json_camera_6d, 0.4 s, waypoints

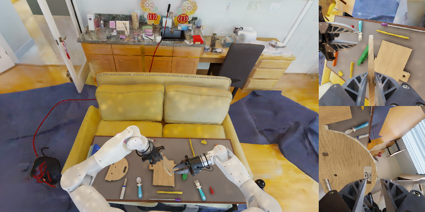R 97 379 999, -95 32 3, 12 44 -89, 23. L 6 324 1005, 48 60 65, -84 52 14, 9. Camera 1451, 3 -67 -74
{"right": {"position": [0.097, 0.379, 0.999], "rotation": [0.295, 0.838, 0.458, 0.121, 0.443, -0.888], "gripper": 0.023}, "left": {"position": [0.006, 0.324, 1.005], "rotation": [0.249, 0.612, -0.750, -0.842, 0.520, 0.144], "gripper": 0.009}}

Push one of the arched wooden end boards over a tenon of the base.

{"right": {"position": [0.055, 0.396, 0.998], "rotation": [0.292, 0.847, 0.445, 0.120, 0.429, -0.895], "gripper": 0.023}, "left": {"position": [0.006, 0.324, 1.005], "rotation": [0.252, 0.610, -0.751, -0.841, 0.522, 0.142], "gripper": 0.000}}
